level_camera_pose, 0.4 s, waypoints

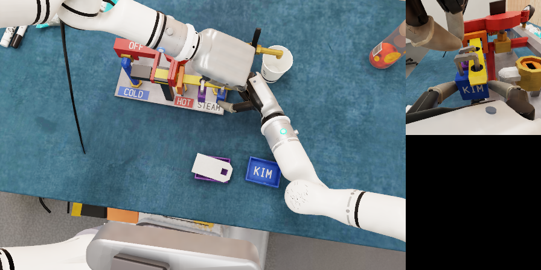R 42 639 247, -97 23 11, 15 17 97, 40, tips -4 67 126, -2 129 133, -9 86 77, -27 85 72, -46 91 69. L 39 578 241, 0 100 -1, 97 0 -24, 0, tips -2 84 129, 0 110 136, 10 86 85, 28 87 81, 46 93 78. Camera 755, -1 97 22, 100 1 0
R510660312403523511515517597040t500500500i500500500m500500500r500500500l500500500 L510644310500600499597500476000t500500500i500500500m500500500r500500500l500500500

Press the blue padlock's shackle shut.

R511662311404524511515518597000 L510640311500600499597500476000
